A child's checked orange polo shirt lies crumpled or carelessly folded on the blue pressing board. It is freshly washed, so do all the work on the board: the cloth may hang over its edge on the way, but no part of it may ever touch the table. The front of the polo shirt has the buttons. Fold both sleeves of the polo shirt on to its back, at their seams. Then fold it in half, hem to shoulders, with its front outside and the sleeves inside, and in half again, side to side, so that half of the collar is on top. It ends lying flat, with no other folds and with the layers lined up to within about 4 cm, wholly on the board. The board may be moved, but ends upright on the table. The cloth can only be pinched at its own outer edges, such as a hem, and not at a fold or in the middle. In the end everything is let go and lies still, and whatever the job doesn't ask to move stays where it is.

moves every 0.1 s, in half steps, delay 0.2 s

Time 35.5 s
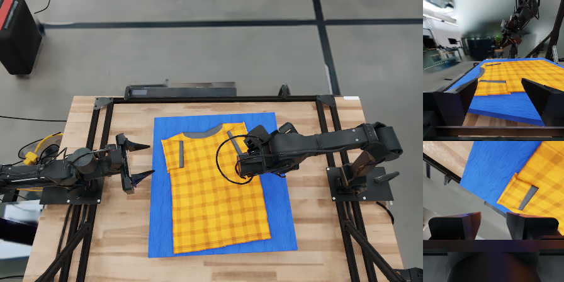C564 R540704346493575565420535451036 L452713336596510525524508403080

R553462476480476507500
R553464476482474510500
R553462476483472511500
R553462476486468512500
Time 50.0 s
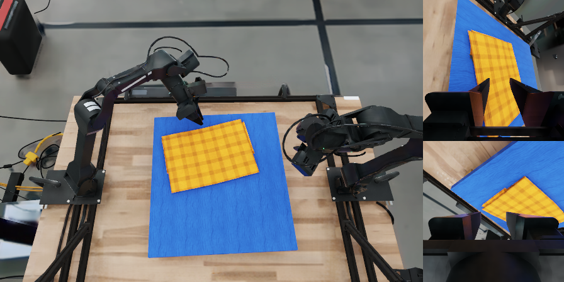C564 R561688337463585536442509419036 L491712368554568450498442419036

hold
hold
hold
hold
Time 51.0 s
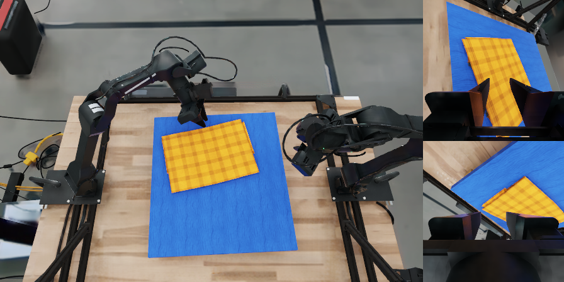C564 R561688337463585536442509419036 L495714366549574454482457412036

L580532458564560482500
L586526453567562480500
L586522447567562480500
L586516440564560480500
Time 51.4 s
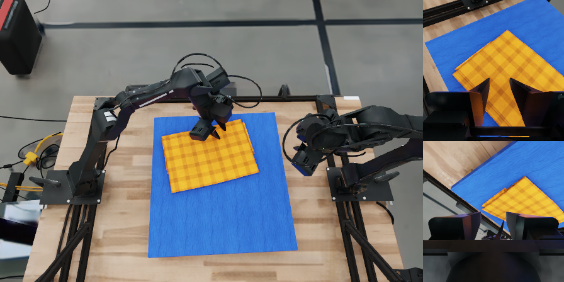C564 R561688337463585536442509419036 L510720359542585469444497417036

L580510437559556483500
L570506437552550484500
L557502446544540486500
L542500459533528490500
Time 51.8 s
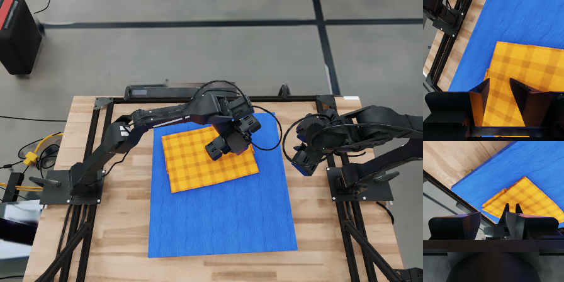C564 R561688337463585536442509419036 L526724346544589487418534455036

L525498476519516494500
L509498492507506496500
hold
hold
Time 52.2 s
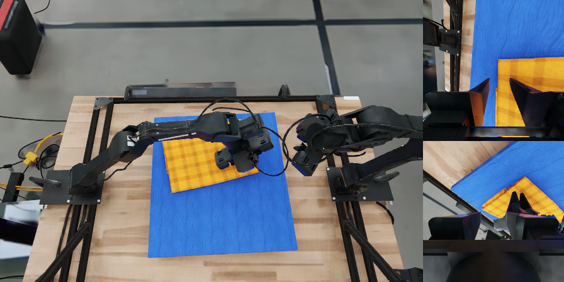C564 R561688337463585536442509419036 L534724339548588495414546478036

hold
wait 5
L501500502493500501500
L501502502477494498500
L503500500458490497500
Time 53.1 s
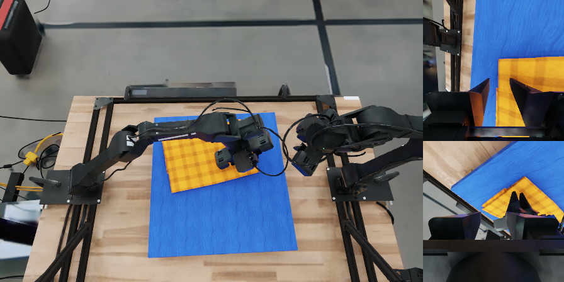C564 R561688337463585536442509419036 L534724339548587495414546478036

L503496503444486496500
L501488507441486495500
L497488505448490497500
L497492505467494499500
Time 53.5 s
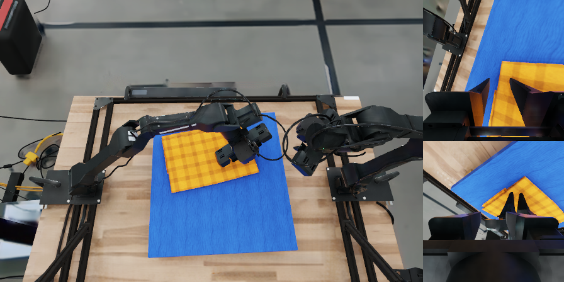C564 R561688337463585536442509419036 L534723340552582475418539458036

L498496501486498499500
hold
hold
hold
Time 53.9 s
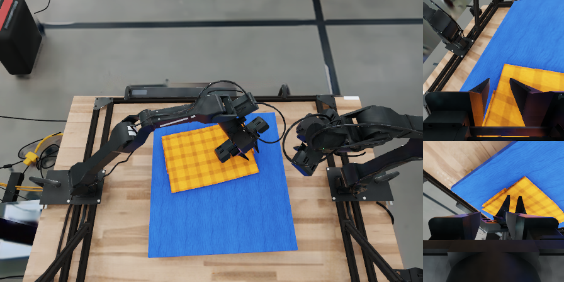C564 R561688337463585536442509419036 L534722341554575462421530447036

hold
L503502497
L505506496
L506508495
L505506496
L503508497
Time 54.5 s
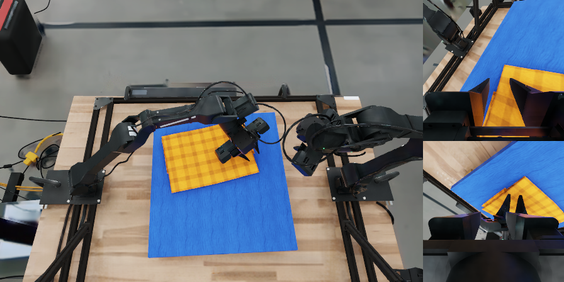C564 R561688337463585536442509419036 L535723341554574461421531447036

L506508498
L506510495
L505508496
L503508497
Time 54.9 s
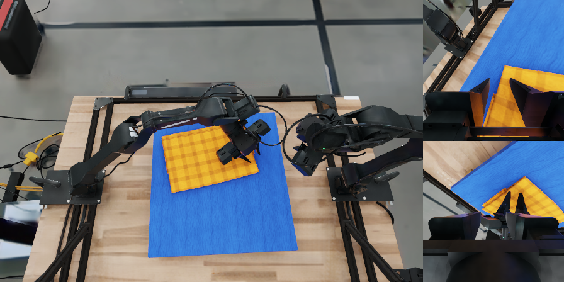C564 R561688337463585536442509419036 L535724340554574461421531447036

L501510502
L500512500
L500510500
L500512500
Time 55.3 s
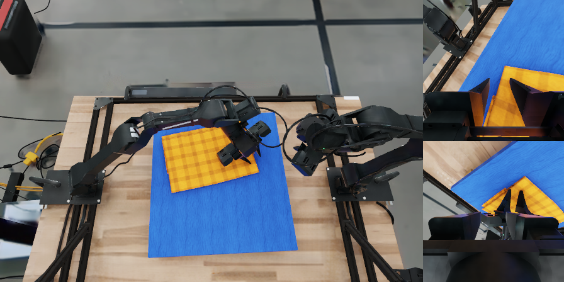C564 R561688337463585536442509419036 L536726339554574461421531447036

L500510500
L500510500
L500508500
L500510500
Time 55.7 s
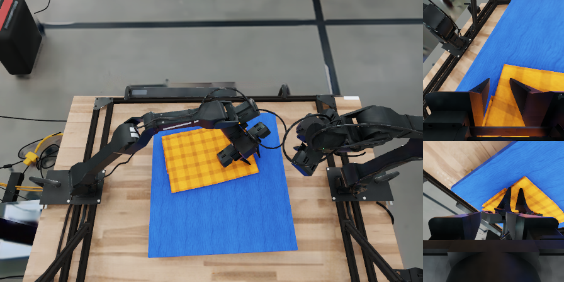C564 R561688337463585536442509419036 L536727339555574461421531447036

L500512500
L500500500
L500500500
hold
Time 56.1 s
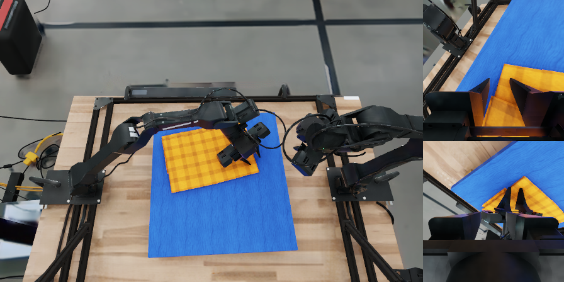C564 R561688337463585536442509419036 L536728340555574461421531447036

hold
hold
L500500500
L500494500
L504498502500500500492
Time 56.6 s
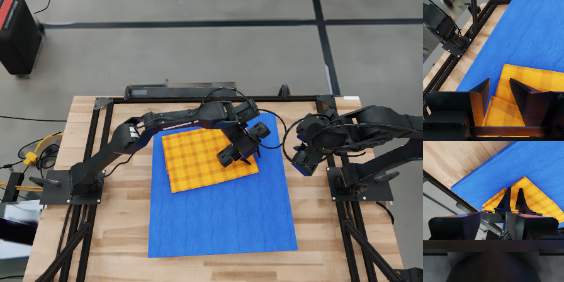C564 R561688337463585536442509419036 L536728340555574461421531447036

L505500503500500500492
L507502505500500500489
L508502503500500500493
L505504503502500499494
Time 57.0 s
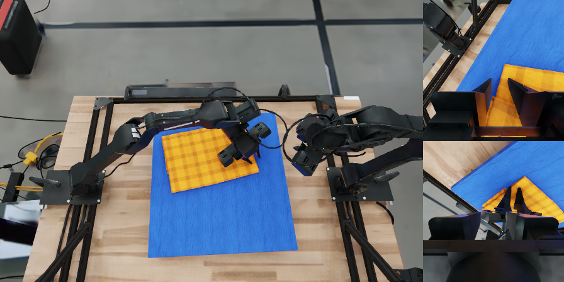C564 R561688337463585536442509419036 L537728340554575461421530447027

L501508502
L498512501
L498510501
L497508500
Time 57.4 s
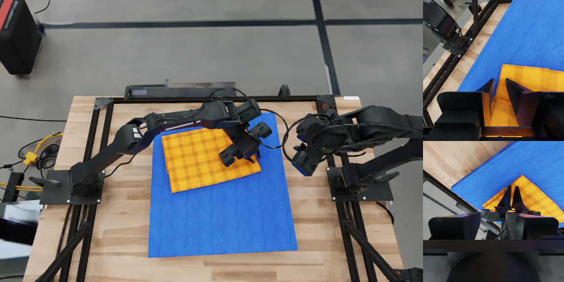C564 R561688337463585536442509419036 L538728340555574462421531447020

L497508500
L497508497498500501480
L495508497498500501480
L496510498500500503488
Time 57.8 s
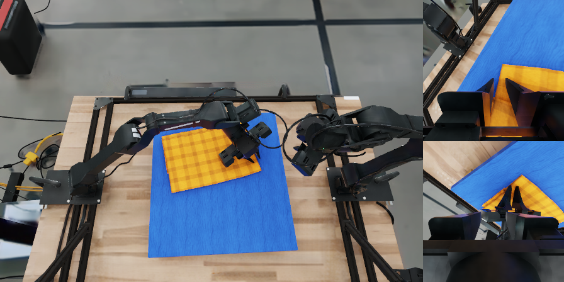C564 R561688337463585536442509419036 L537728340556574462421532447016

L499510498500500503489
L498508501500500503489
L497506500
L498506501
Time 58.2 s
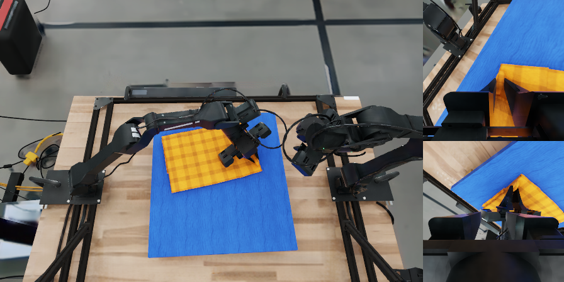C564 R561688337463585536442509419036 L537729340556574461421532447012

L498508501
L498506501
L499506498
L499506498
L497506500
L493492498506512492490
L486480496510522484490
L482470494512528480490
L483462496512530477490
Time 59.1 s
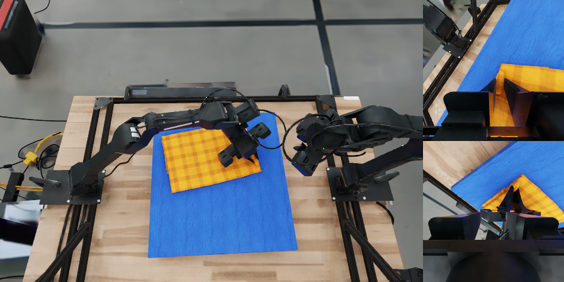C564 R561688337463585536442509419036 L536728340556573460420535451012

L482454494509530474490
L479452494509528474490
L469446492509522471490
L460440490511516467490
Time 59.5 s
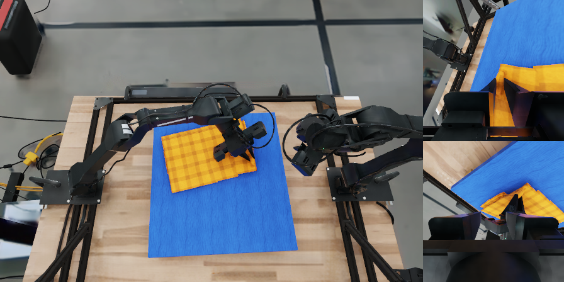C564 R561688337463585536442509419036 L533722339558567453418550471012

L446438486510508462490
L437436485509504461490
L429438482509502464490
L426436481509500464490
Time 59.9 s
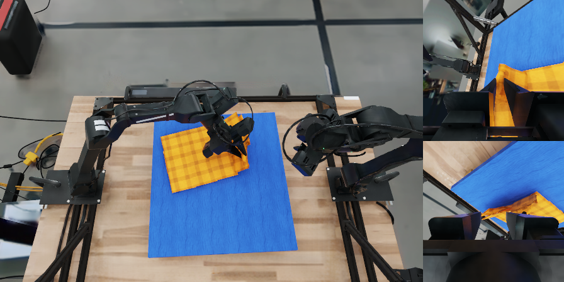C564 R561688337463585536442509419036 L524711337567556452430569482012

L429448482506500474490
L432460482504500483490
L443466486502500490490
L439482484
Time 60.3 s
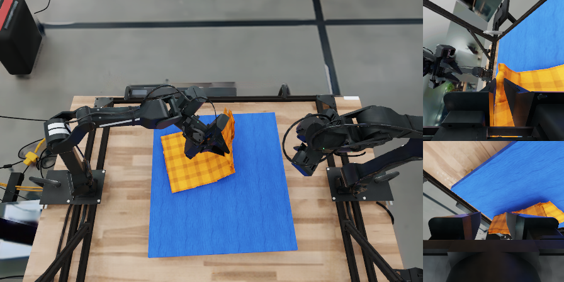C564 R561688337463585536442509419036 L510699333578543454446583486012

L433492483
L436498484
L439510484
L436520484
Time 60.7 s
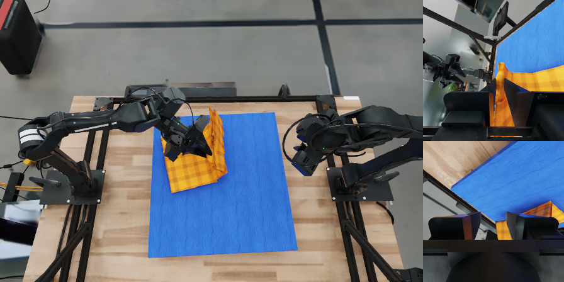C564 R561688337463585536442509419036 L497697330579541454448584486012

L443526486
L447530487
L447540487500500500490
L450542488500500503490
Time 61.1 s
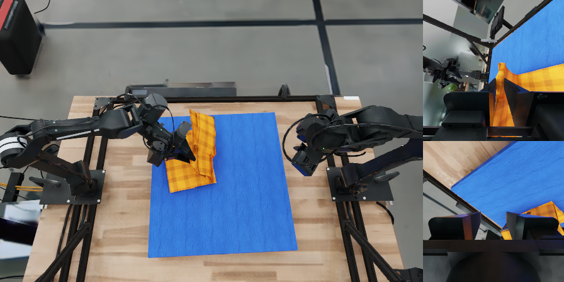C564 R561688337463585536442509419036 L485701327579541454448585486012

L458538488498500507490
L465534490498502510490
L472530492498502510490
L478524495498500510490
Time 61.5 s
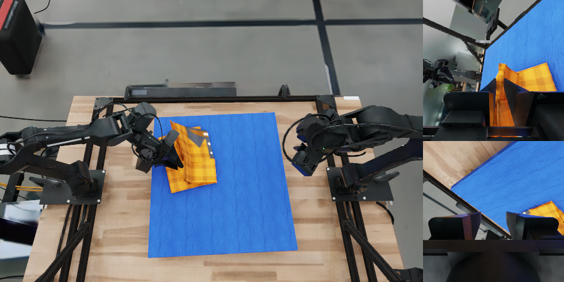C564 R561688337463585536442509419036 L476709325577543454445582485012

L480518496498500507490
L489512496
L490512498498500504490
L492510497500500506490
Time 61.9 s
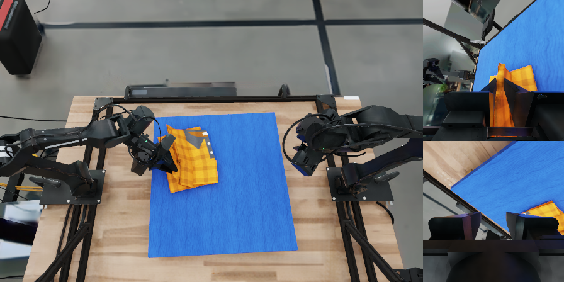C564 R561688337463585536442509419036 L472713324574547453440579485012

L493508498
L494506500500500503490
L493504498498500504490
L493506498
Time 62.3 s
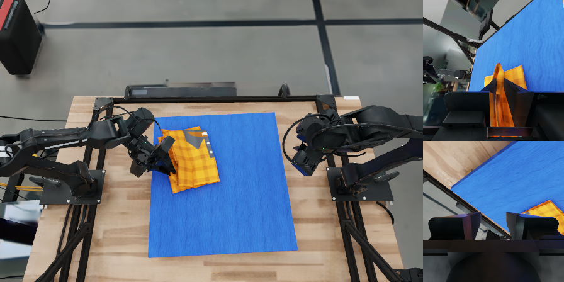C564 R561688337463585536442509419036 L470716323573549453438577484012

L495506497500500503490
L496504498
hold
hold
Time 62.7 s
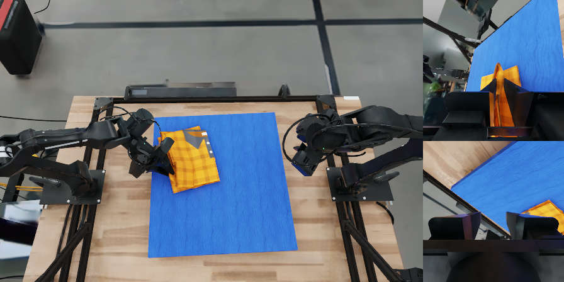C564 R561688337463585536442509419036 L469718323572551452436575483012

hold
hold
hold
hold
